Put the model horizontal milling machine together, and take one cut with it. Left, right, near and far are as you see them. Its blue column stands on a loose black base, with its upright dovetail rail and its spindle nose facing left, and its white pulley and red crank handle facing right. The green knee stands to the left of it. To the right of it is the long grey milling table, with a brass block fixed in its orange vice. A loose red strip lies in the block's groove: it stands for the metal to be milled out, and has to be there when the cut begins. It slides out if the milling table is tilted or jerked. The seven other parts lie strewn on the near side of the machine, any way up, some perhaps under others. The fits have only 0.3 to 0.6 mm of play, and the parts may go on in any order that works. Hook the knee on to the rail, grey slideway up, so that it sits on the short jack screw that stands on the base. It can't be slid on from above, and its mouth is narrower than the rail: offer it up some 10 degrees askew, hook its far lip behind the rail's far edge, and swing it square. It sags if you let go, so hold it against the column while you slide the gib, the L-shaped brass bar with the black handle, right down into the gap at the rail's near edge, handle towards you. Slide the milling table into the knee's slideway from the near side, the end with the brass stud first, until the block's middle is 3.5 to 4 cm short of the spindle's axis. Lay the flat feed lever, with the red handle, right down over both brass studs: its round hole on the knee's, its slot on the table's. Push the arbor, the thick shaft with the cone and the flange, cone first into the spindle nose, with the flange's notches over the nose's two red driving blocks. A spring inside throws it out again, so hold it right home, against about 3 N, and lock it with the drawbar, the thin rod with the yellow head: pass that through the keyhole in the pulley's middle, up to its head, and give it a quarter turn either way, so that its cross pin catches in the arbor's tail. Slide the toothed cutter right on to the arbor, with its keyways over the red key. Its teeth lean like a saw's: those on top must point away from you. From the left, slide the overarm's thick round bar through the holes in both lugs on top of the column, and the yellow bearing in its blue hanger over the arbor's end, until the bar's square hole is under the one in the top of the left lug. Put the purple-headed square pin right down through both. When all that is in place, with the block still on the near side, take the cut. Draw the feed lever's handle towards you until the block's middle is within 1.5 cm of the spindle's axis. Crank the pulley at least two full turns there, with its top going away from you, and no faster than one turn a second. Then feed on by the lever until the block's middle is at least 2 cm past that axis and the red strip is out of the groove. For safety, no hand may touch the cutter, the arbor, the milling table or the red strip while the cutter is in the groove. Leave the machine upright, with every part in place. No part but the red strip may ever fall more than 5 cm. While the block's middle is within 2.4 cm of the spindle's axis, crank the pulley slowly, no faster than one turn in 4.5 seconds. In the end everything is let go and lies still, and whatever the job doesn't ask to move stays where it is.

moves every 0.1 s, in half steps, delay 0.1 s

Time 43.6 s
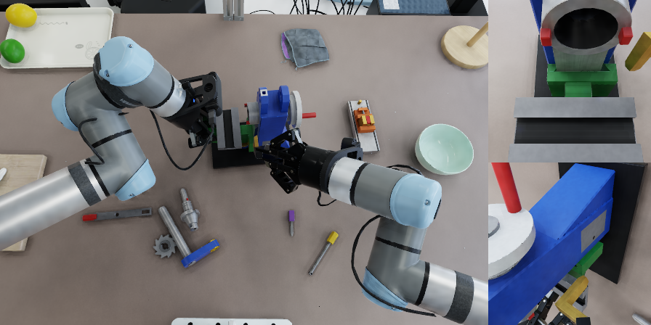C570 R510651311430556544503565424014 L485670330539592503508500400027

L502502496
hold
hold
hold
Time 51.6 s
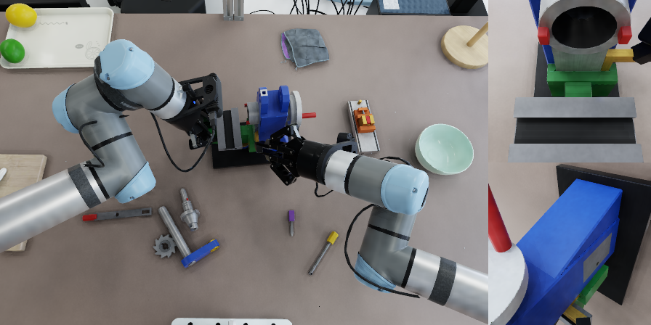C570 R511658318430556544503565424014 L485670330539592504509500400027

R500512500
R500510500
R500510500
R500510500
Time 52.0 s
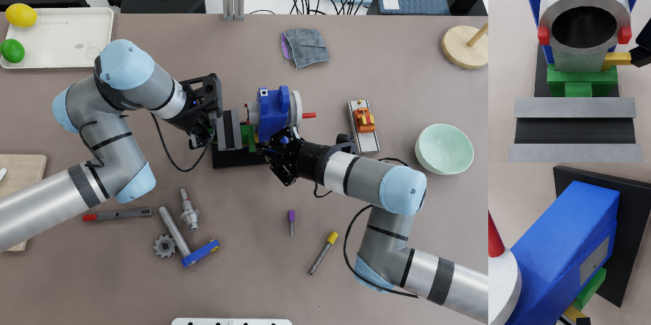C570 R511660318430556544503564424014 L485670330539592504509500400027

R500510500
R502510500
R502510500
R502510500
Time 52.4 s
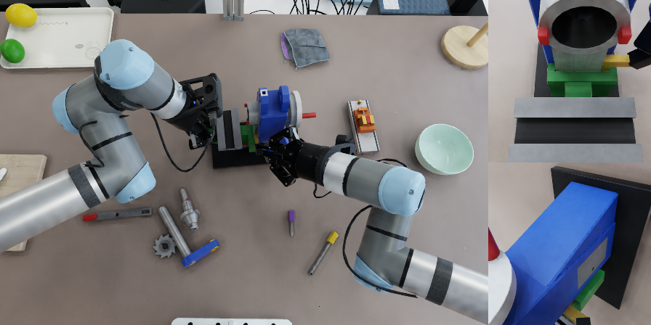C570 R511661318430556544503565424014 L485670330539592504509500400027

R500510500
R500510500
R500512500
R502510500
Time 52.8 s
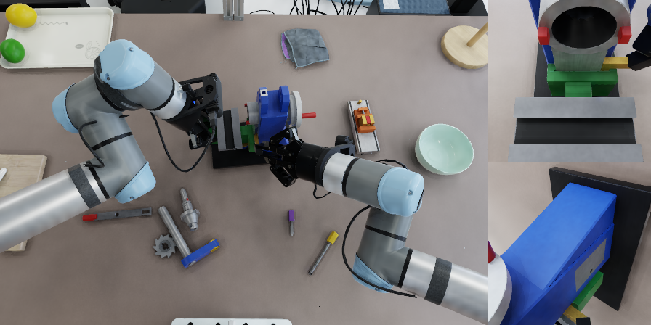C570 R511662318430556544503565424014 L485670330539592504509500400027

R502506500
R502504500
hold
hold
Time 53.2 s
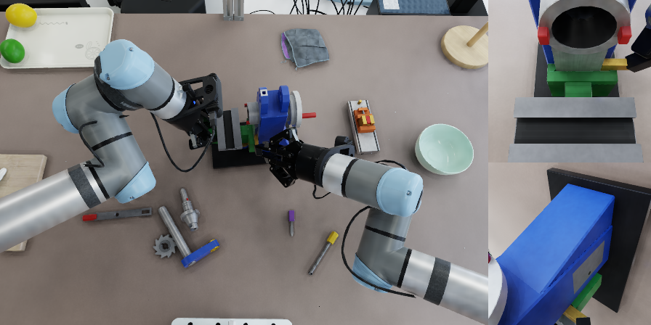C570 R511662318430556544503565424014 L485670330539592504509500400027

R500502500500500500519 L502498498500500500514
R500500500500500500519 L502498498500500500510
R500500500500500500519 L502498498500500500510
R500500500500500500519 L502498500500500500510
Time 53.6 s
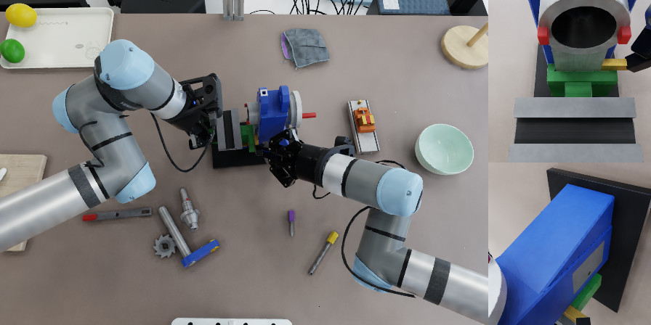C570 R511663318430556544503565424018 L485670330539592504509500400027

R498498500500500500510 L502498500500500500510
L500500500
hold
hold
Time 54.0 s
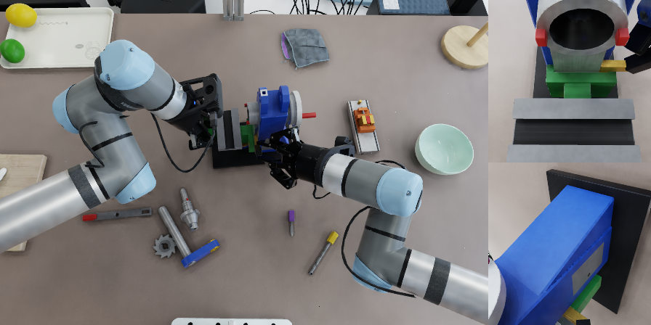C570 R511663318430556544503565424033 L486670329539592504509500400037

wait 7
L470486500
L415456493
L387440490
L395446494
L424460494
L454478499
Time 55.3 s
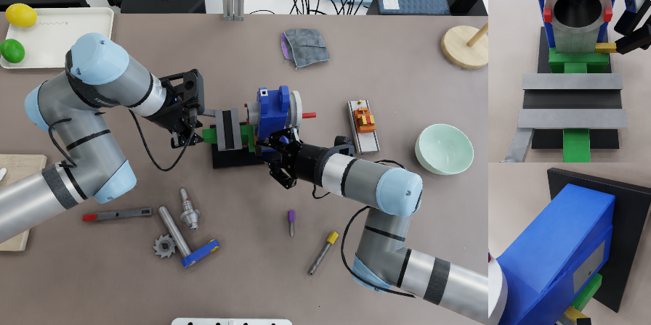C570 R511663318430556544503565424033 L476665328539592504509500400037

L474488499
L484494503
L490498503
L492500502
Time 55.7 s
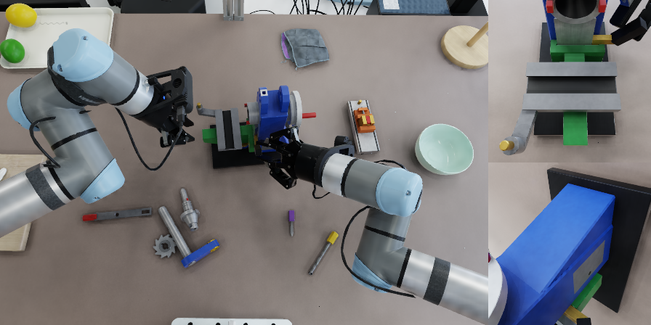C570 R511663318430556544503565424033 L472663328539592504509500400037

L496500502
hold
hold
hold
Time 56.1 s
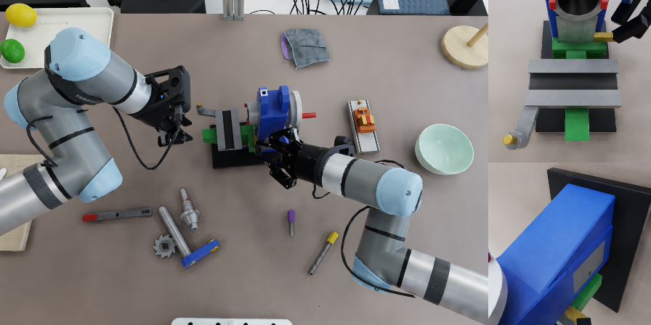C570 R511663318430556544503565424033 L471662328539592504509500400037

hold
L502502498500502500500
L502508492504510500500
L499514482508520502500
L496522468514532503500
L493532452518544505500
L493536440524556505500
